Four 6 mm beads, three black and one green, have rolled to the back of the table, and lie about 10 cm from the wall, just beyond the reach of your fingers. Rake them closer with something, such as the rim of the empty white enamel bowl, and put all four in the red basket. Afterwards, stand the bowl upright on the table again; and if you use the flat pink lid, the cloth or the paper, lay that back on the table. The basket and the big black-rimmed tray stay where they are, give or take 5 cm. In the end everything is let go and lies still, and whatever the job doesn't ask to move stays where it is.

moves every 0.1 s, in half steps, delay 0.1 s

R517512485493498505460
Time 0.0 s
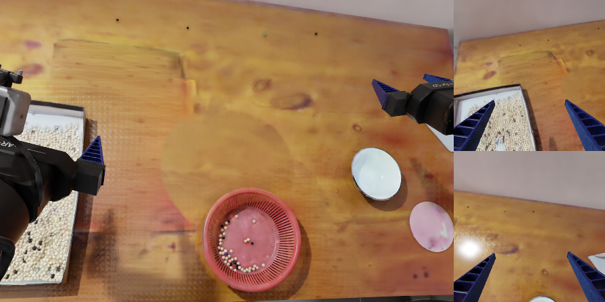C568 R602621331483560578598500521104e620616226 L469623298517560578598499479104e457594181

R531524471487496510460
R560540453482498513460e579484465
R572550442476496517461e594476455
R589560433472496519474
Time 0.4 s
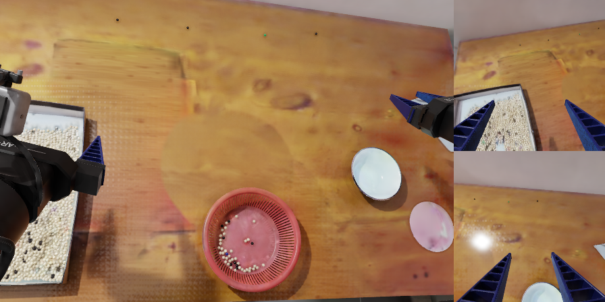C568 R608626324474565571596512525050e627614222 L469623298517560578598499479104e457594181

R590562428470496522489
R594566427467496522500
R593564428469496524500
R589566430469496524500e561462482
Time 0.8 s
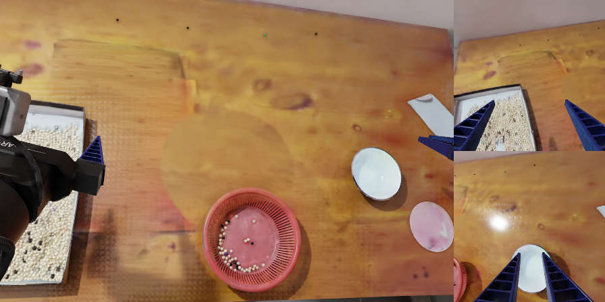C568 R627640308456574552590535526032e642608215 L469623298517560578598499479104e457594181

R583570431469496524500e563458491
R545574459476498517500
R510576487484500510500
R482556506493498505500
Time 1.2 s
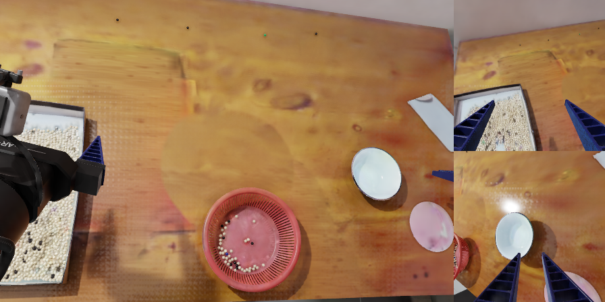C568 R638653299447575539585549521032e649603214 L469623298517560578598499479104e457594181

R480536512
R485516509
R495506503
hold
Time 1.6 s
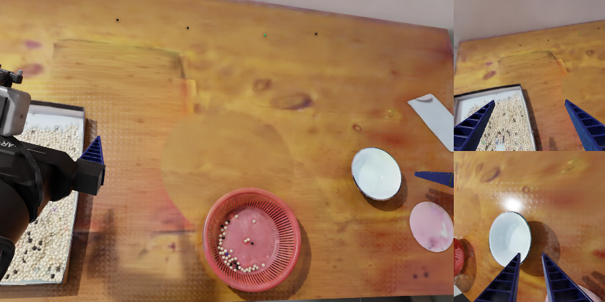C568 R635659301445575537584551521032e647605217 L469623298517560578598499479104e457594181

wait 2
R487516510
R475532519
R469534519
R475530516
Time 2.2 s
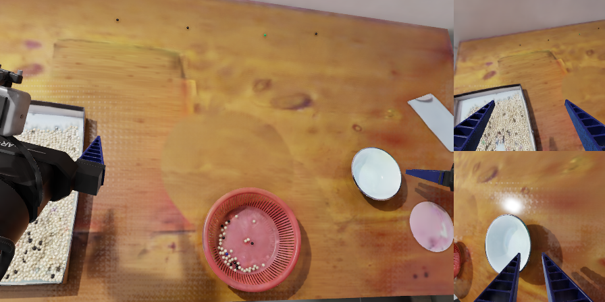C568 R631664303446575537584550521032e645606219 L469623298517560578598499479104e457594181

R479526514
R480524512
R489514507
R496504502
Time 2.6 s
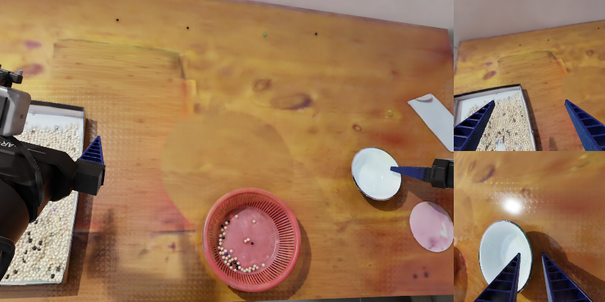C568 R627669306445575537584551521032e643608221 L469623298517560578598499479104e457594181

hold
hold
R502500501500500500468
R502500501500500500468
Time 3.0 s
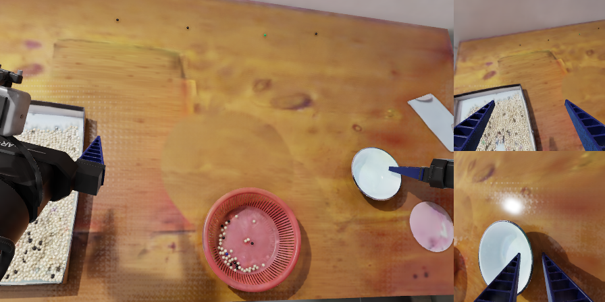C568 R627669306445575537584551521025e643608221 L469623298517560578598499479104e457594181

R500498500500500500483
hold
R500472500
R500444500
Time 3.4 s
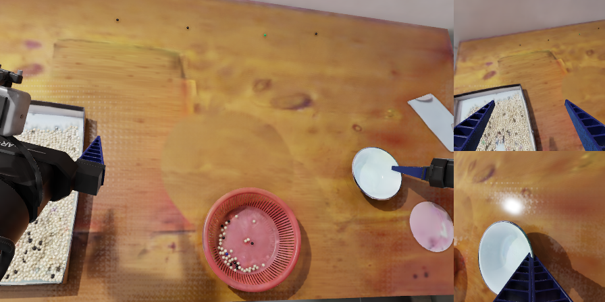C568 R627667306445575537584551520003e643607222 L469623298517560578598499479104e457594181

R492428527511490486498
R481426546521478473498
R463426565529468464498
R460432576531466458498
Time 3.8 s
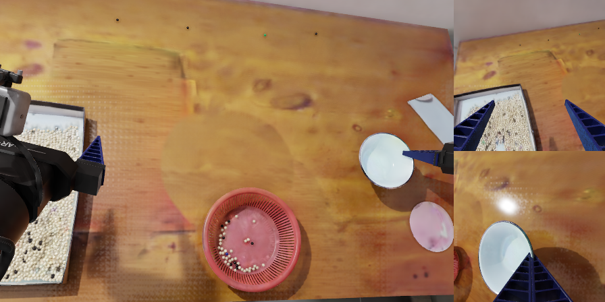C568 R625654312452578539587537533003e645606224 L469623298517560578598499479104e457594181

R455432579532464456498
R455432579532464456498
R455438579532464456498
R455442579532462456498
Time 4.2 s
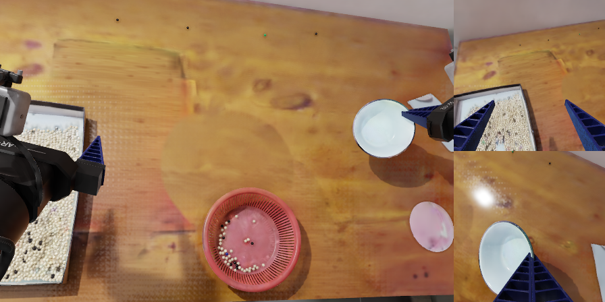C568 R616640330469582548579493561003e646603237 L469623298517560578598499479104e457594181

R456454578532462456498
R456462578532464456498
R456478575530466455498
R457486576530466455498
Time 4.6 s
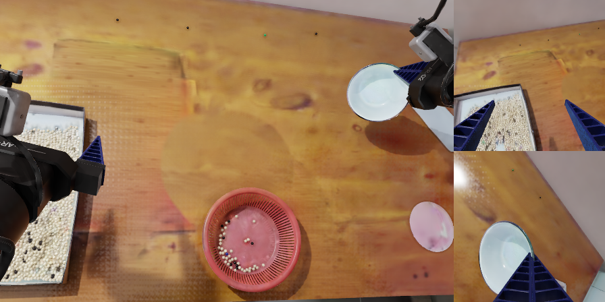C568 R609632344480578559556459572003e645599247 L469623298517560578598499479104e457594181

R457500576529464457498
R457508576529464457498
R457524573529466457498
R457532573529466457498
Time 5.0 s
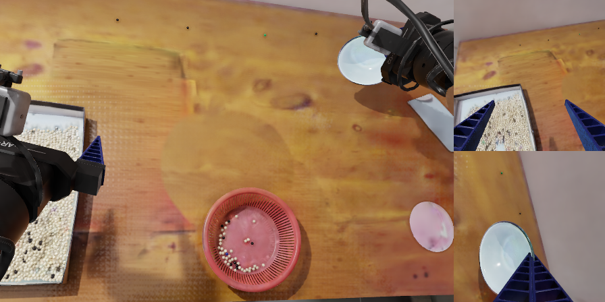C568 R601632361488567573519430568003e640598254 L469623298517560578598499479104e457594181

R458542572528466456498
R460546573529466457498
R460550573528466458498e462488539
R464552571526468457498e451484545
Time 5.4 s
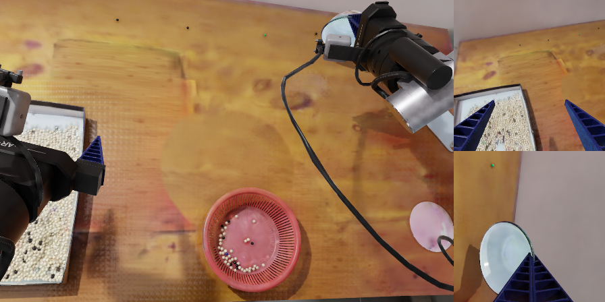C568 R592640377487553584478416550003e633598260 L469623298517560578598499479104e457594181

R470542560524472460498
R474538549518478468498
R486528537512486479498
R493520528508490486498
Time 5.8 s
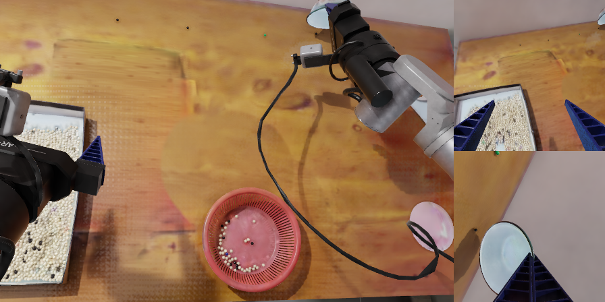C568 R585648389482542589447420527003e620597267 L469623298517560578598499479104e457594181

R500510513505496494498
R503506502
hold
hold
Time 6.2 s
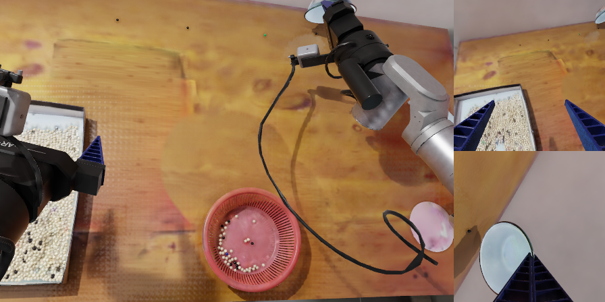C568 R585649391482540590444421524003e614597268 L469623298517560578598499479104e457594181

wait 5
R501514498
R502528497
R504534495
R507528498
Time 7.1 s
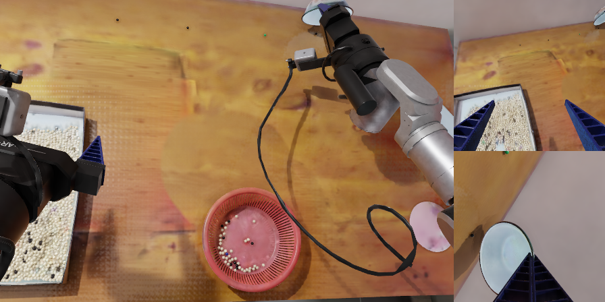C568 R584652391481540590443421523003e610598267 L469623298517560578598499479104e457594181

R506512492
R507506485
R506506469
R505504458
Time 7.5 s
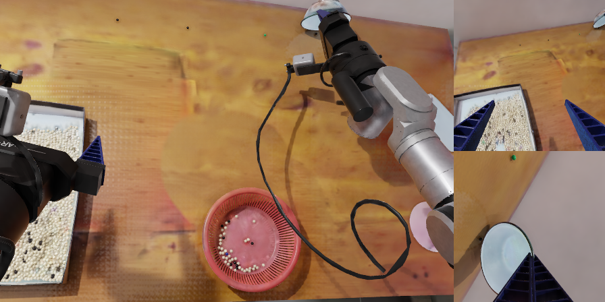C568 R586654388482539590446419525003e611600264 L469623298517560578598499479104e457594181

R497506446
R495504442
R502502443
R504502444
